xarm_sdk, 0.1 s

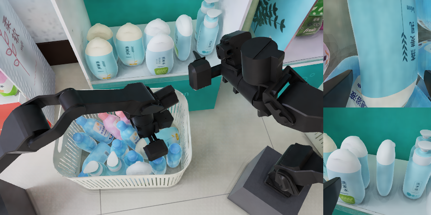R 282 -228 395, 90 28 -34, 30 -96 0, 86. L 183 -55 78, -16 -6 -99, -93 -32 17, 65. Camera -112 -63 887, 46 -5 -89, -11 -99 0
right.set_servo_cartesian([282.0, -228.1, 395.1, 179.3, -70.4, 17.8])
right.set_gripper_position(850)
left.set_servo_cartesian([183.3, -55.0, 78.3, 170.2, -0.4, -71.0])
left.set_gripper_position(644)

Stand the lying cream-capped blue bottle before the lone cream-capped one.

right.set_gripper_position(849)
left.set_servo_cartesian([182.8, -60.3, 66.6, 169.0, -0.1, -70.9])
left.set_gripper_position(664)
